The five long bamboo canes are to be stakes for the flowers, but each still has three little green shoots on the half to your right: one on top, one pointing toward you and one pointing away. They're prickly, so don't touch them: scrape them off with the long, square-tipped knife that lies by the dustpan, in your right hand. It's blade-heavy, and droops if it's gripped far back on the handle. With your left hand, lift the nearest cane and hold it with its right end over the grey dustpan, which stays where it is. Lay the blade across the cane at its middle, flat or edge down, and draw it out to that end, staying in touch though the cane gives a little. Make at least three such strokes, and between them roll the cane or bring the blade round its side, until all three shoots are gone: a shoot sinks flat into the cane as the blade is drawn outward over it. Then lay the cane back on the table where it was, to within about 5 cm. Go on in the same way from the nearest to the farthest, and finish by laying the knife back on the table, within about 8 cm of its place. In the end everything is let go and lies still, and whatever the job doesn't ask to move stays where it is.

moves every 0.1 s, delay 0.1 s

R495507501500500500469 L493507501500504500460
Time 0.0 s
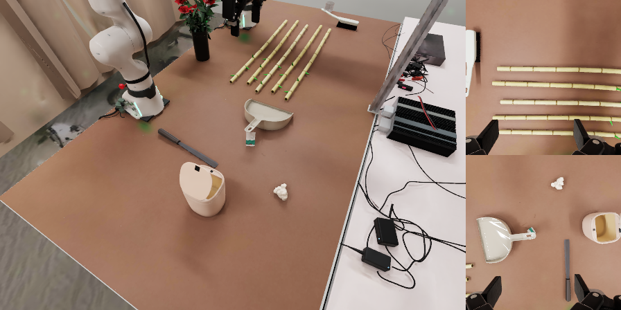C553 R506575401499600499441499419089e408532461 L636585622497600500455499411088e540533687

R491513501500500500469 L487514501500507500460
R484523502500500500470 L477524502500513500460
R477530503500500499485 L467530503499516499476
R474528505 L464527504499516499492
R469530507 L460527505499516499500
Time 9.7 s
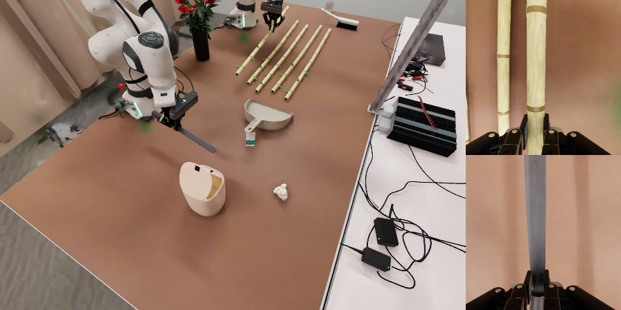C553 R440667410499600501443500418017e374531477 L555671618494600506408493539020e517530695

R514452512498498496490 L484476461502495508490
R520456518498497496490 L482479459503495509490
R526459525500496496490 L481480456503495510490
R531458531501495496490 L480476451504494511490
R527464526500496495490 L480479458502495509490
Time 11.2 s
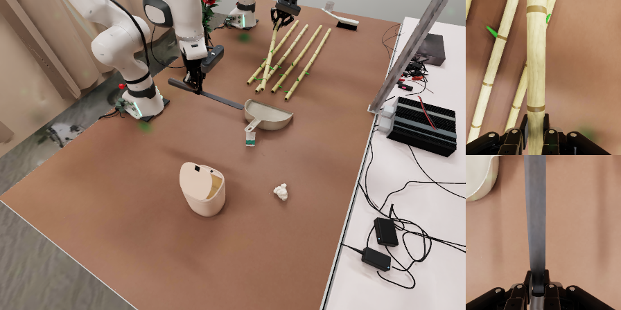C553 R464645436498600501458500409017e364535482 L554654582469594516407467513020e536537671

R538482537504494498490 L475471459503496518490
R532483531503495498490 L477473465501497515490
R533483532504495499490 L479474468501498516490
R534483534504495499490 L479474472501498518490
R538481538504494499490 L479472473501497519490
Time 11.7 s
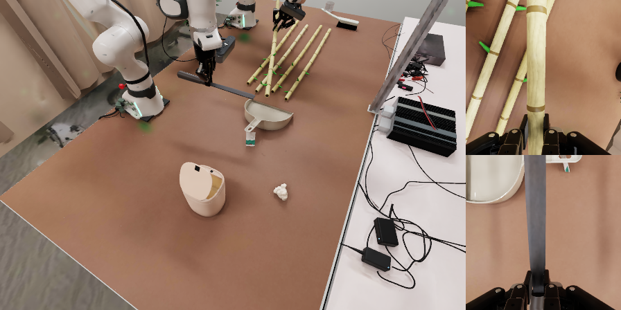C553 R474643446498600502465501406017e369533479 L552652573455588519412454505020e544543663

R532483532504495498490 L481474476499498516490
R532482533504495498490 L482474478499498517490
R533482535504495499490 L480474481499499518490
R536481539504494499490 L479473482499499520490
R531482533504495499490 L481474483498499517490
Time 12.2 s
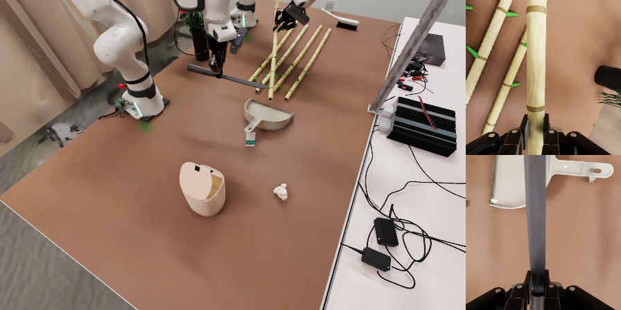C553 R484641456497600503471502404017e377531477 L552650570442579519419441499020e550548657

R532482535504495499490 L481474482498500518490
R533482536505495499490 L481472482497500519490
R536480540505494498490 L480471482497500521490
R530481533505495498490 L481471483496500518490
R531481535505495499490 L482471483496500518490
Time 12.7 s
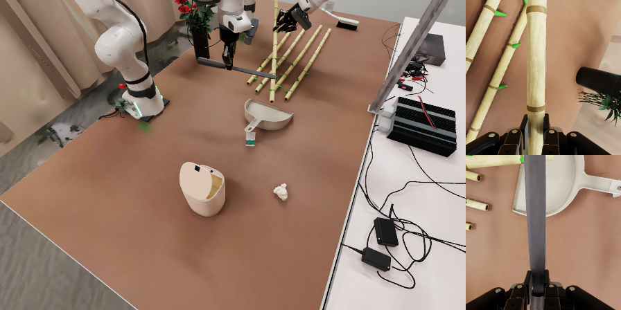C553 R495638467496600504478503402017e386530475 L551650568430568520430429493020e556555654

R532481537505495499490 L482470482496500520490
R535480541505494499490 L481468482496500521490
R529481535505495499490 L482469482495500518490
R528482538505496499490 L483469482495500518490
R528482540505496498490 L483467482495500519490
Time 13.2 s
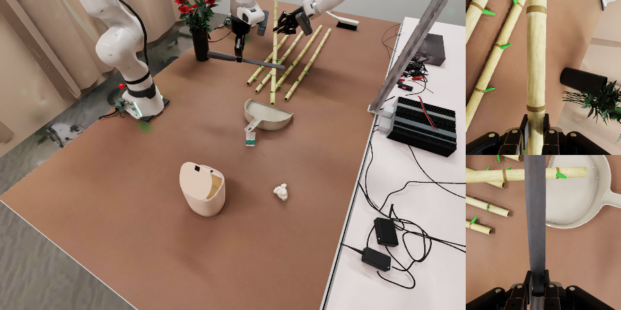C553 R504637477495600505485504401017e395530474 L551651567420557519441420489020e561561651

R530481545505496498490 L482465482495500521490
R524481539504496498490 L484466483495500518490
R522482542504497497490 L485467483494500515490
R521482544504497497490 L485466483494500514490
R522482548504497496490 L485464483494500514490
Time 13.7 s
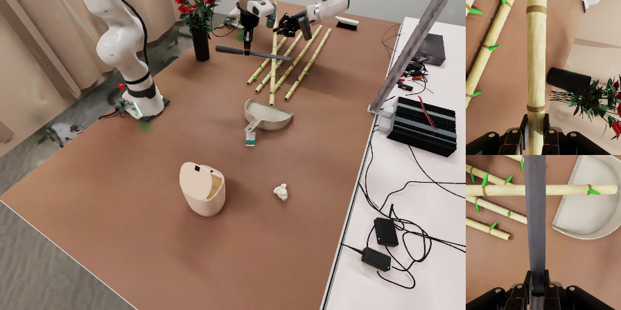C553 R512636490496600506489505401017e402530474 L550651566413546518452413487020e566567649

R519483540504498496490 L485463485494500512490
R518485542503499496490 L486464485494500510490
R517486544503499495490 L486465486494500509490
R517487549503499494490 L486464487494500508490
R514486540502499494490 L485464487494500508490
